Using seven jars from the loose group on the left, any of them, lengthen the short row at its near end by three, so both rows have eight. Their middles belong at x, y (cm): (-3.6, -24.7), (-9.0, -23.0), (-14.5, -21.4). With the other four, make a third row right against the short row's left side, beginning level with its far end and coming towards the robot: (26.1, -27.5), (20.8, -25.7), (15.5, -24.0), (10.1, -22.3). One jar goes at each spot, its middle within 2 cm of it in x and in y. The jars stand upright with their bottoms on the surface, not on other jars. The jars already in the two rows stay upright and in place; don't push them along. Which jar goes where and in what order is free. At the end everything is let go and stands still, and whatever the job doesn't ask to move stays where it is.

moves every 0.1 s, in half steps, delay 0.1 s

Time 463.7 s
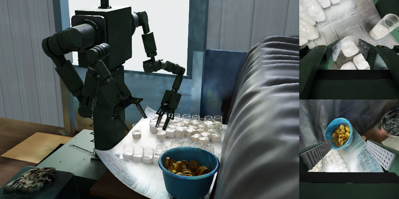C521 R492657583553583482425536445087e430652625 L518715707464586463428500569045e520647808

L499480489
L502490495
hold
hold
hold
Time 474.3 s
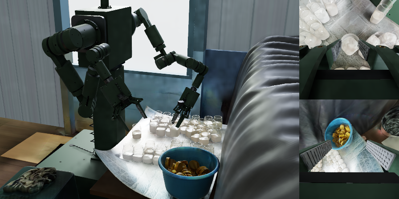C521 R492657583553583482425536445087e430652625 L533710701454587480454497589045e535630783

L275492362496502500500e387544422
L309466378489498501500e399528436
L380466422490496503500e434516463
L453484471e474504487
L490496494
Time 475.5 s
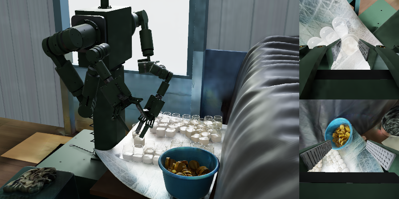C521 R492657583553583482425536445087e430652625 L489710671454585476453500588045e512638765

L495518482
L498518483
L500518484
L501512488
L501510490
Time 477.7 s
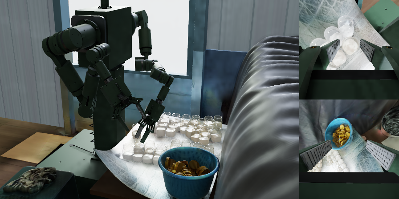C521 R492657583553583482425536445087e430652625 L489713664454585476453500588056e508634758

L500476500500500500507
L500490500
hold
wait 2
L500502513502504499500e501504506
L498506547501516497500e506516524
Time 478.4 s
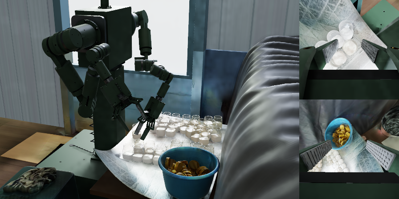C521 R492657583553583482425536445087e430652625 L489709665454585476454500589063e508635759

L493508588499530498500e512530548
L488510625501542497500e516536564
L483508648501550497500e518538575
L477502656501552502500e515536578
L480500652501548502500e511530576
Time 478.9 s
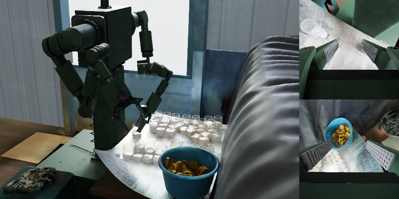C521 R492657583553583482425536445087e430652625 L485710696450586494489500599063e511642772

L483496620501538502500e508522561
L489498576501524502500e506510536
L496500527501510502500e500504513
L498500505
L500500500
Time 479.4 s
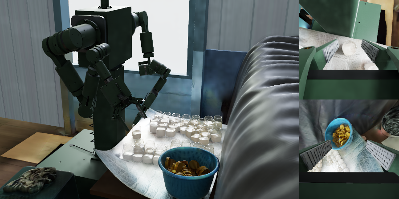C521 R492657583553583482425536445087e430652625 L482710718449586508514500599063e513646783

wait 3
L500512500
L500524500
L501526502e465514498
L501524502e457516496
L496520500
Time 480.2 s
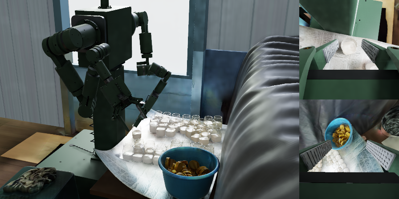C521 R492657583553583482425536445087e430652625 L483714718449586508515500599063e509648783

L498514501
L500512500
L500516500e468508495
L500510500e462510493
L495502498498498501495
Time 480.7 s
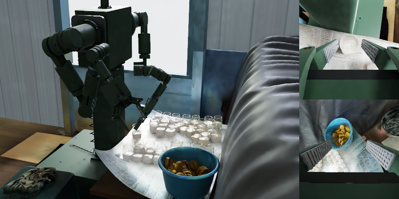C521 R492657583553583482425536445087e430652625 L483718718449586508515500599063e504649782

L498500501498500501495
L498500501500500500495
L500500500500500500489
L500500500500500500489
L502500499500500500489
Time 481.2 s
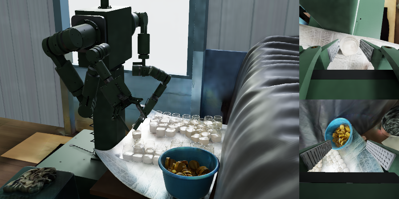C521 R492657583553583482425536445087e430652625 L482718718449585507514500599049e503650782

L500500500500500500489
L500500500500500500495
L500500500500500500495
L499490498500500500495
L501480497500500500505
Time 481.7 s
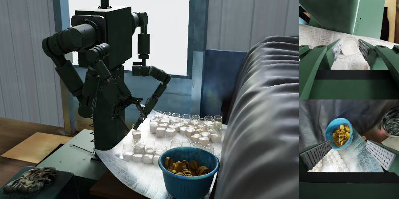C521 R492657583553583482425536445087e430652625 L482718718449585507514500599044e502650781

L501476493
L499476489e482498480
L501474488e478496476
L498478488
L499490494
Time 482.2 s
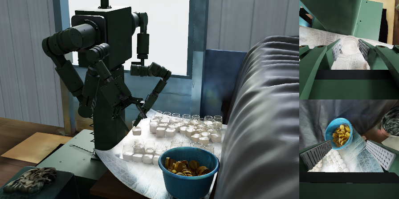C521 R492657583553583482425536445087e430652625 L482712716449586507514500599044e500649778

hold
hold
hold
L500498491500498500500e502498495
L497490470501490497500e507494487
L494480442500482496500e513486477
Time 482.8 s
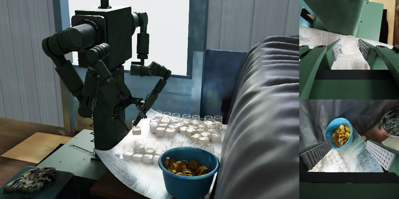C521 R492657583553583482425536445087e430652625 L482710713449586506512500599044e500648776

L492470418498478496500e516480466
L489462404499472498500e519474460
L484454399499468498500e518472458
L482450400497468499500e518470458
L479448402498470501500e518468458
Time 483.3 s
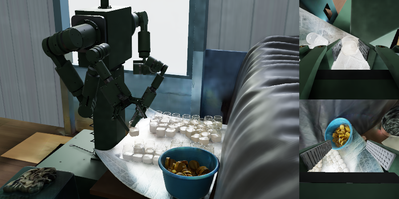C521 R492657583553583482425536445087e430652625 L479701689451587492485501599044e505642767

L479452416501472502500e517466459
L480456429499476503500e514472467
L483466448499482503500e508478477
L491480471501490502500e505486484
L497494490e502494495
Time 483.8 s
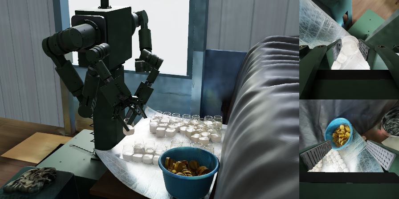C521 R492657583553583482425536445087e430652625 L473690670452586481463500593044e508635758

hold
hold
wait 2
L500512500
L500524500
L500528500
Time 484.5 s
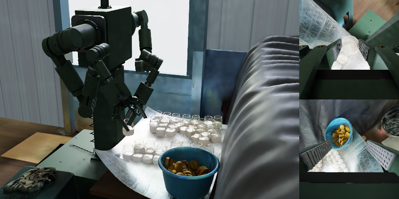C521 R492657583553583482425536445087e430652625 L473690669452585481463500593044e508635758

L500528500e469514501
L501528502e463514499
L494522501
L498522501
L500526500
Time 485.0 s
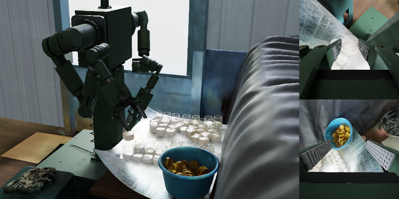C521 R492657583553583482425536445087e430652625 L473698669452586481463500593044e503637758

L500528500e480508502
L501528502e475508500
L496526500
L497522499
L501524502
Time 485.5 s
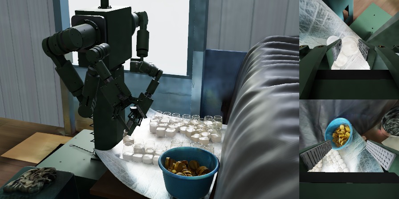C521 R492657583553583482425536445087e430652625 L473705669452586481463500593044e500638759

L501528502
L498528501
L500526500e483504498
L501526502e481504499
L496522500
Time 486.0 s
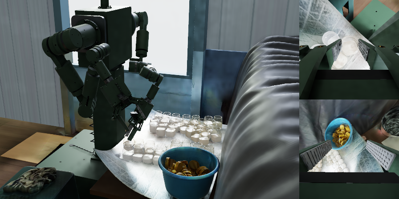C521 R492657583553583482425536445087e430652625 L474713669452586481463500593044e498639759

L498518501
L500516500
L500512500
L500508500
L500504500500500500514
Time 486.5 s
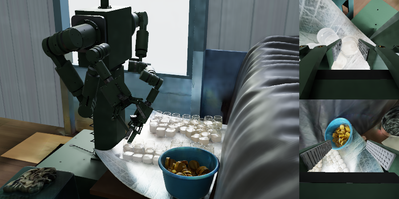C521 R492657583553583482425536445087e430652625 L473717669452586481463500593044e497639759

L501502502499500498513
L501500502500500500510
hold
hold
hold
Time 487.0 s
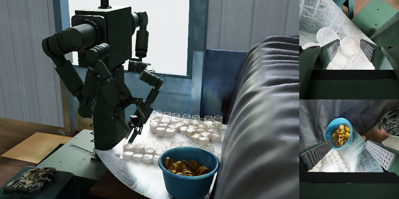C521 R492657583553583482425536445087e430652625 L473717669452586481462500593055e497639759

hold
L500488500
L500476500
L499474498
L499486498
L500486500500500500509
L500476500500500500509
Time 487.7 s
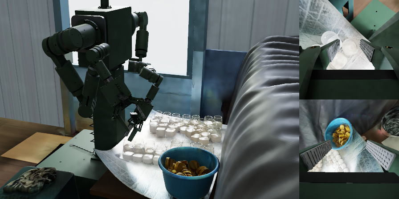C521 R492657583553583482425536445087e430652625 L473712669452586481463500593056e497639759

L500476500500500500507
L500488500
hold
hold
hold
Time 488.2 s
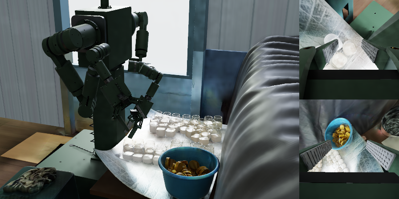C521 R492657583553583482425536445087e430652625 L473709669452586481463500593063e499639759

L512488501e511500503
L536456503498498501500e542494507
L556422511e574486515
L564404522e588474516
L555412527e581472515
L535444522501502497500e553478510
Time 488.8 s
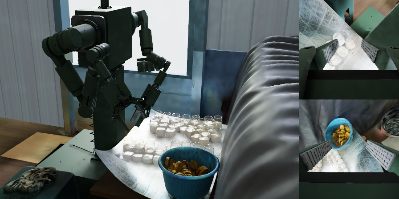C521 R492657583553583482425536445087e430652625 L484691673451585480462500592063e511635761

L515480508e519488501
L504496500
hold
hold
hold
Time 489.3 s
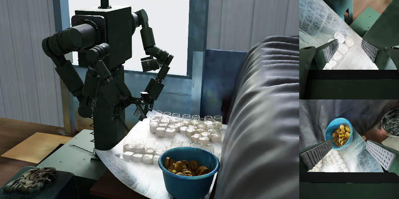C521 R492657583553583482425536445087e430652625 L487686675452586481463500593063e518633762

hold
hold
hold
hold
hold
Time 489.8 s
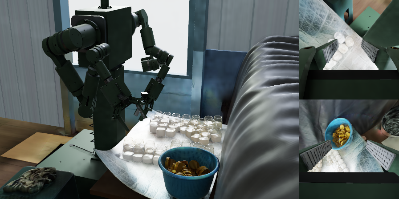C521 R492657583553583482425536445087e430652625 L487686675452586481463500593063e518633762

hold
hold
hold
hold
hold
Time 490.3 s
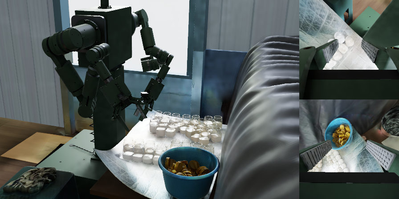C521 R492657583553583482425536445087e430652625 L487686675452586481463500593063e518633762

done
